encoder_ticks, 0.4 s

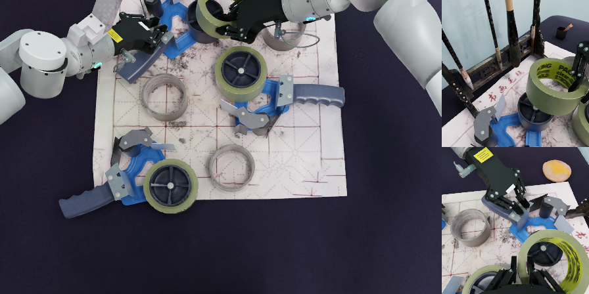R joints 69 27 -79 -59 42 16 52, 536 10 119, 9 76 -65, 99 -12 0, 14. L joints -71 51 96 -89 -75 17 -2, 553 135 81, 57 -53 -63, -69 -73 0, 14. Camera 165 2 828, 20 2 -98, 1 -100 -1
2828,2354,1150,1377,2521,2229,2635,14,1244,2626,3137,1036,1194,2246,2029,14

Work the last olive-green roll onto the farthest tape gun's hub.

2826,2304,1147,1430,2516,2214,2630,0,1245,2627,3140,1037,1194,2252,2028,15
